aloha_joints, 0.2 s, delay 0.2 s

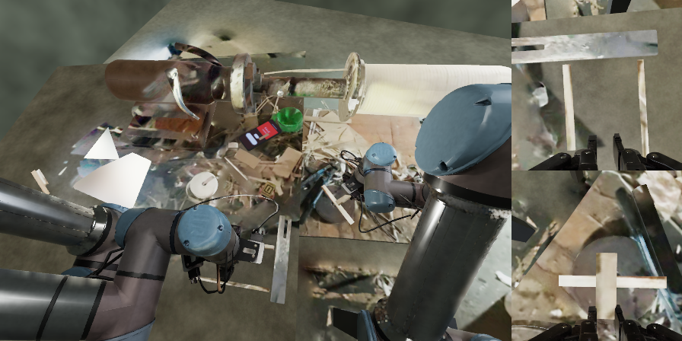R joints 87 -49 127 -167 -89 48, 469 -285 149, 0 0 -100, 77 64 0, 21. L joints 2 -105 142 -127 -90 -174, 143 101 387, 0 0 -100, -100 7 0, 20. Camera 69 -20 1053, 45 13 -88, 14 -99 -8
[0.029, -1.838, 2.474, -2.217, -1.575, -3.031, 0.22, 1.522, -0.856, 2.209, -2.917, -1.559, 0.845, 0.24]

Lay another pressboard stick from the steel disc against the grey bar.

[0.453, -2.135, 2.515, -1.958, -1.578, -2.492, 0.22, 1.594, -1.361, 2.276, -2.473, -1.565, 0.205, 0.00]
